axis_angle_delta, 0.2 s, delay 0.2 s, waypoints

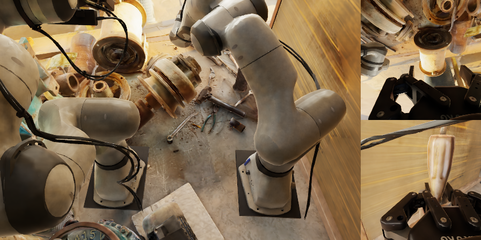R 501 -233 278, -45 -89 -5, -89 45 1, 33. L 350 313 541, 48 0 -88, 1 100 1, 88. Camera -318 0 1049, 50 5 -86, 5 -100 -3

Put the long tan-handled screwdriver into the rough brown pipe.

right position: 0.0 0.0 0.0; rotation: 0.67 -0.74 -0.04 0.2; gripper: 7.2
